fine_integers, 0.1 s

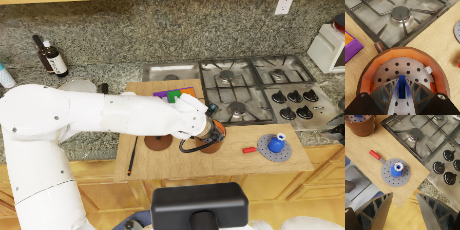R 315 -420 230, 44 18 -88, 68 -71 19, 38. L 429 -112 89, 41 -38 -83, -68 -73 0, 9. Camera -21 27 722, 65 -1 -76, -4 -100 -3
31469,-41957,22989,27949,11950,7659,3787,42943,-11182,8946,26178,-10347,8009,881

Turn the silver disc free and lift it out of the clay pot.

31464,-41981,23000,27951,11958,7650,3812,42597,-11332,8948,27199,-8450,8313,0
